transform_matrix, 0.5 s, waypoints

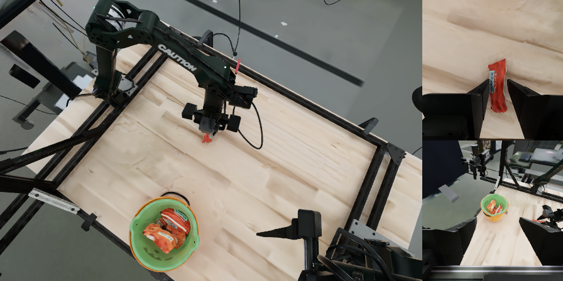R -154 -148 327, -36 72 -60, 89 45 -1, 79. L 74 104 32, -36 -10 -93, -29 96 0, 28. Camera -119 -28 703, 24 16 -96, 54 -84 0
right matrix: -0.263 0.894 -0.362 -0.154 0.536 0.448 0.716 -0.148 0.802 -0.006 -0.597 0.327; gripper: 0.079
left matrix: -0.889 -0.288 -0.356 0.074 -0.268 0.958 -0.104 0.104 0.371 0.003 -0.929 0.032; gripper: 0.028

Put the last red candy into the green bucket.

right matrix: -0.263 0.894 -0.363 -0.154 0.537 0.448 0.715 -0.148 0.801 -0.007 -0.598 0.327; gripper: 0.080
left matrix: -0.614 -0.762 -0.208 -0.063 -0.693 0.646 -0.320 0.072 0.378 -0.052 -0.925 0.166; gripper: 0.000
